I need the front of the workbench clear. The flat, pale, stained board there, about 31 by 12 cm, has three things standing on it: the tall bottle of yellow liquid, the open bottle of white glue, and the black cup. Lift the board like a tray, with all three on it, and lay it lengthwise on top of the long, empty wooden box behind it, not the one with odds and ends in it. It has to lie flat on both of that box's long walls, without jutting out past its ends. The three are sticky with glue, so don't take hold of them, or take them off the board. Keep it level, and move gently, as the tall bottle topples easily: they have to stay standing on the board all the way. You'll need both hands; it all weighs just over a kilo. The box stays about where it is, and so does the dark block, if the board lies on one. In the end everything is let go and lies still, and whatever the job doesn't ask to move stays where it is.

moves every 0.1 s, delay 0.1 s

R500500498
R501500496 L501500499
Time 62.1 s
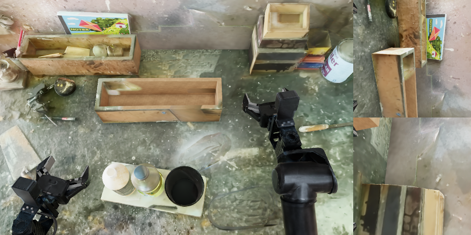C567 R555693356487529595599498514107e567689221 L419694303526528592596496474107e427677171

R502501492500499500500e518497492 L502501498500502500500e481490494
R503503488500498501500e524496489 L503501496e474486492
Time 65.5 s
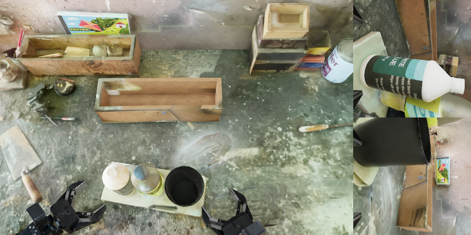C567 R515710277449525583586510550089e579665160 L434711281571525566569490429089e405664167

R483504488 L506504496500502499500
R485503490500498501500 L505504497
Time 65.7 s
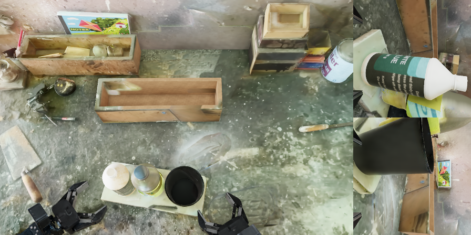C567 R512711274448525582585510551089e579665160 L435711280572525565568490428089e406664167

R489502492 L503503498500502500500
R492503493 L503502498
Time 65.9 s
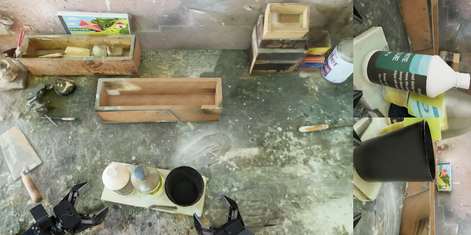C567 R510712273447524581585510552089e578665159 L436712279573525564567490427089e406664167

R492502494 L503502499
R492502495 L503502499
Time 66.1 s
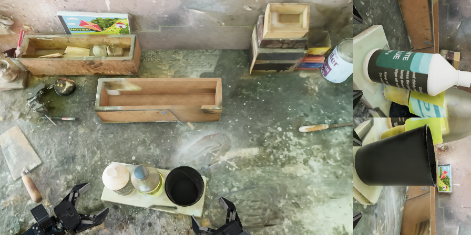C567 R508712272447524581585510552089e578665159 L437712279573525563567490426089e405664167

R493502495500499501500e503501502 L502501499500501499500
R494502496e505501503 L502501499
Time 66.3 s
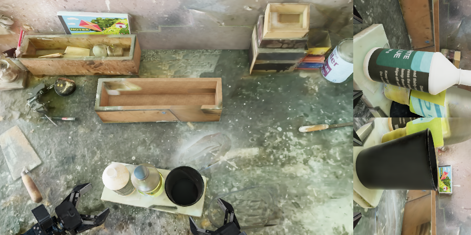C567 R507712271447524581585511552089e578665159 L437713279574525563567490426089e406664167

R495501496 L502501499
R494500497 L502501499
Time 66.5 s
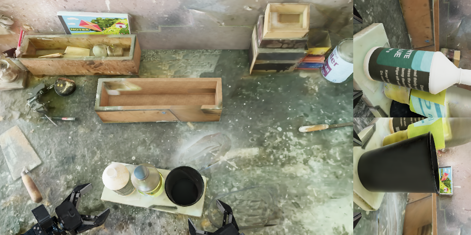C567 R506713270446524581584511553089e578665160 L437713279574524563566490426089e406665167

R496501498 L502501499
R498500499
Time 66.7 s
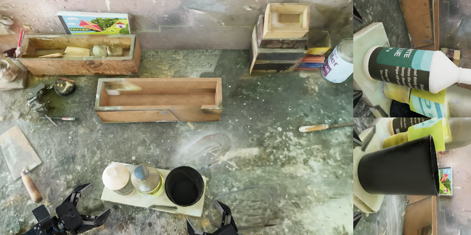C567 R505713270446524581584511553089e578665160 L437713279574524563566490426089e406665167

hold
hold
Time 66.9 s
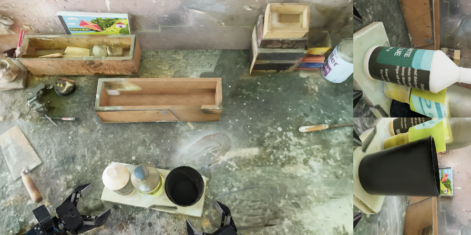C567 R505713270446524581584511553089e578665160 L438713279574524563566490426089e406665167

hold
R496505503 L505505503
R492511506 L509510505500501500500
R489514509 L512511507
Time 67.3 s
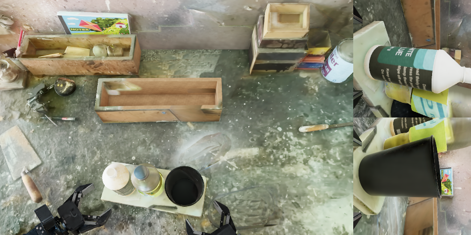C567 R504715270446524581584511553089e577667161 L439715279574525562566490425089e406666168

R489513510 L513511508
R493508508e501510512 L509506506
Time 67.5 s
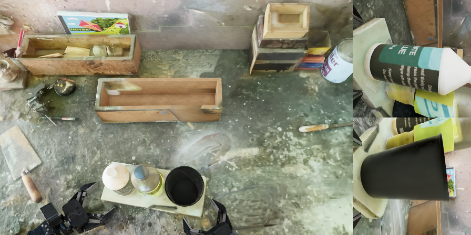C567 R502718272446524581584511553089e575669163 L442717281575525562566490425089e407668170

R494504507e504509512 L508503505
R493504507 L508503505
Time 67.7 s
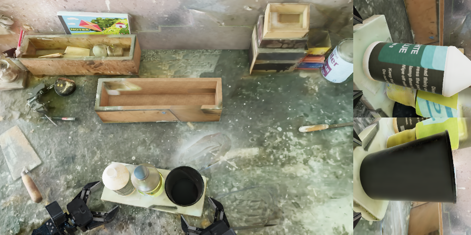C567 R501719273446524581584511553089e575671165 L443718282575524562566490425089e407669171

R494503505 L506503504
R497502505 L504501505
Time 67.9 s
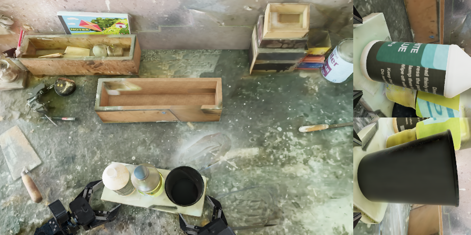C567 R500719275446524581584511553089e575672166 L445718282575524562565490425089e408670171

R498501506 L503501506
R498501506500500500495e505505509 L505500505500501500495
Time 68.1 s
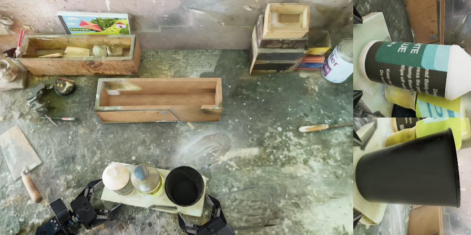C567 R499719275446524581584511553089e575673167 L445719283575524562566490425089e408670172

R497500506500499500495e507505510 L505500504500501500495
R495499502500498500491 L506500500500502499492
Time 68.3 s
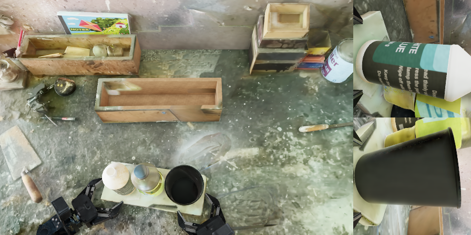C567 R499719276446524581584511553089e576673168 L445719284575524562566490425087e408671173

R493498499500498501492 L509499496500503499493
R492498496500498501492 L510499494499503498493
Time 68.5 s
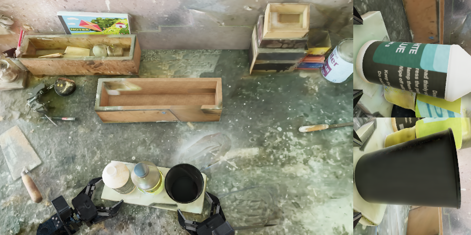C567 R499719277446524581584511553089e576674169 L445719285575524562566490425087e408671173

R492498496 L510499495499503498490
R492498497 L510499495499503499490
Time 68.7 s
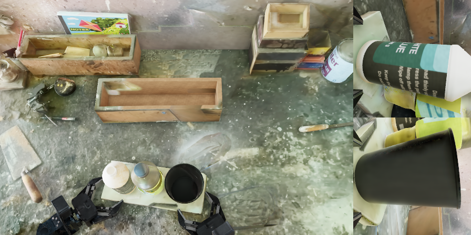C567 R499719277446524581584511553089e576674169 L445719285575524562566490425087e408671173

R492498497 L510499495500503499504
R492498497 L510499495500503499500
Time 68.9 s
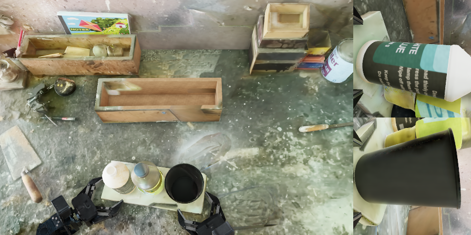C567 R499719277446524581584511553089e576674169 L445719285575524562565490425087e408671173

R492498497 L510499495500503499500
R492498497 L510499495499503498500
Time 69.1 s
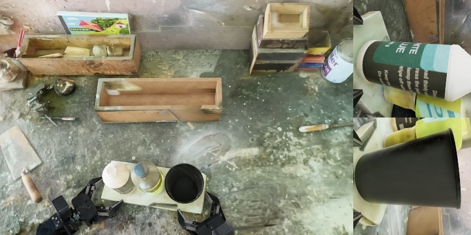C567 R499719277446524581584511553089e576674169 L445719285575524562565490425087e408671173

R492498497 L510499495499503498500
R492498497 L510499495500503498500
R492498497 L510499495500503499500
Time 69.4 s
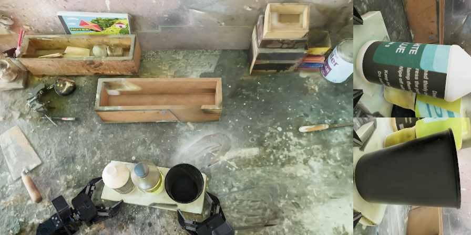C567 R499719277446524581584511553089e576674169 L445719285575524562565490425087e408671173

R492498497 L510499495500503499500
R492498497 L510499495499503499500
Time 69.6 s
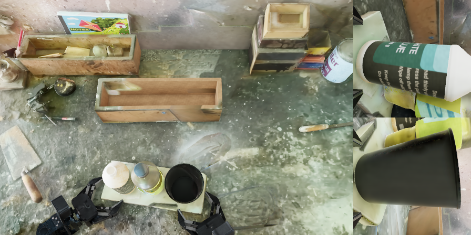C567 R499719277446524581584511553089e576674169 L445719285575524562565490425087e408671173

R492498497 L510499495499503499500
R492498497 L510499495500503499500
R492498497 L510499495500503498500
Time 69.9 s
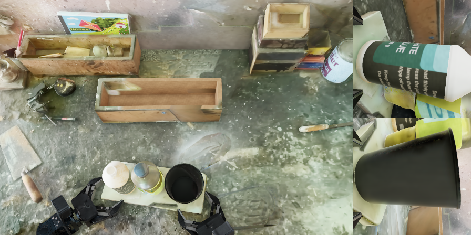C567 R499719277446524581584511553089e576674169 L445719285575525562565490425087e408671173

R492498497 L510499495500503498500
R492498497 L510499495499503498500
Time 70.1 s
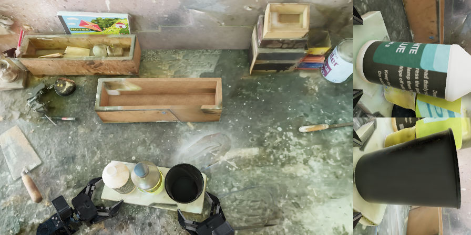C567 R499719277446524581584511553089e576674169 L445719285575524562565490425087e408671173

R492498497 L510499495499503498500
R492498497 L510499495499503499500
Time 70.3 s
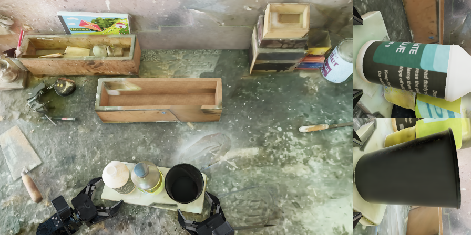C567 R499719277446524581584511553089e576674169 L445719285575524562565490425087e408671173

R491495497501497502490 L511497495500504498490
R489492497501497503490 L513495494501504498490
